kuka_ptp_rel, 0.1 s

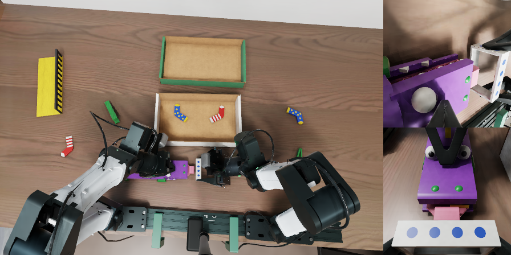R joints 30 98 17 30 -53 -44, 164 -4 30, -6 88 -47, 100 6 -2, 63. L joints -22 73 22 -22 36 -31, 159 84 48, 3 -64 -77, 7 -77 64, 0. Camera 10 23 925, 31 1 -95, 6 -100 1

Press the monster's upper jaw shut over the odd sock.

R: PTP_REL {A1 0.10, A2 0.14, A3 0.02, A4 0.18, A5 0.00, A6 0.18}
R: GRIP(22.5)
L: PTP_REL {A1 0.04, A2 0.11, A3 0.06, A4 0.01, A5 -0.01, A6 0.05}
